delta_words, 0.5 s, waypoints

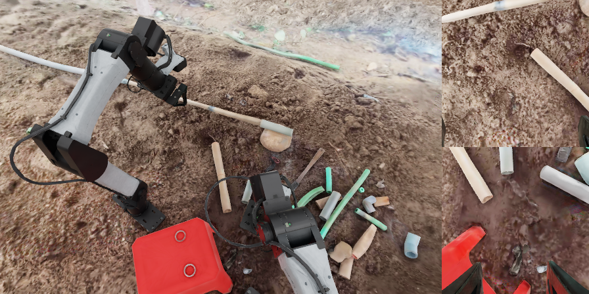R 94 624 207, -6 93 37, 91 20 -36, 49. L -150 517 551, 28 90 34, 81 -3 -59, 98. Camera 1186, 0 82 57, 100 0 0

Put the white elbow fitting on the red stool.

R right 98 down 41 away 14 tipaway 1 cw 37 tipleft 4 close 1 L tipaway 0
